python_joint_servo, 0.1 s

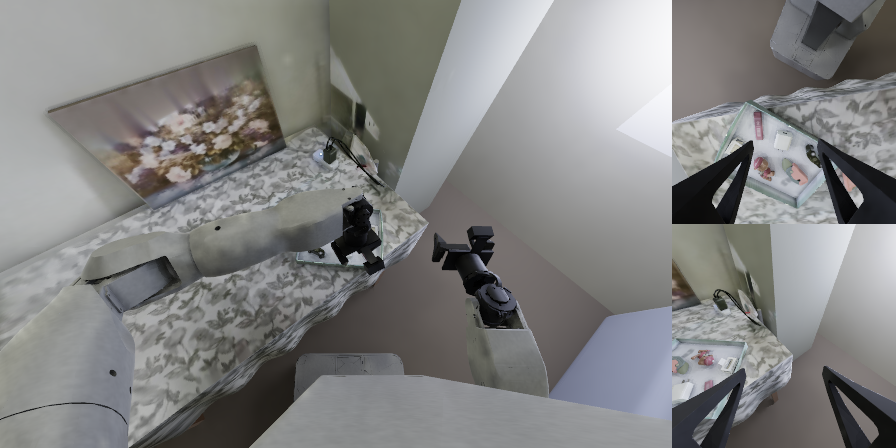R joints 30 -4 -4 129 -5 -31 0, 449 -258 218, 93 -2 -37, -2 -100 1, 89. L joints 51 35 -79 -106 -24 5 86, 420 2 157, -15 -8 -99, -45 89 -1, 76. Torso joints -243. Base. Head 0 60. Camera 161 60 795, 50 0 -87, 0 -100 0
right.servo_j([0.516, -0.071, -0.069, 2.250, -0.082, -0.544, -0.004])
right.gripper.move(0.089)
left.servo_j([0.892, 0.612, -1.374, -1.850, -0.420, 0.082, 1.495])
left.gripper.move(0.076)
torso.move(-0.243)
base.move(0.000, 0.000, 0.000)
head.move(0.000, 1.053)

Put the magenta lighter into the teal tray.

left.servo_j([0.892, 0.662, -1.367, -1.918, -0.417, 0.104, 1.510])
left.gripper.move(0.088)
